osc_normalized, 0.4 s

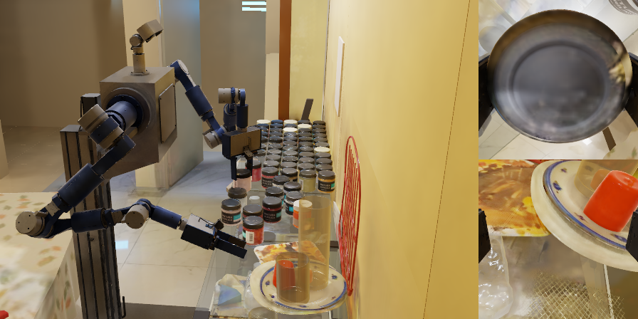R 386 -396 81, 93 0 -38, 11 -96 27, 86. L 336 125 103, 0 1 -100, -70 -71 0, 68. Camera 520 -1712 836, -10 93 -34, 99 11 0

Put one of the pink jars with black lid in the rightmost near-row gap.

[0.000, 0.000, 0.000, 0.000, 0.000, 0.000, -1.00, 0.110, 0.517, 0.264, -0.007, 0.003, -0.006, -0.15]
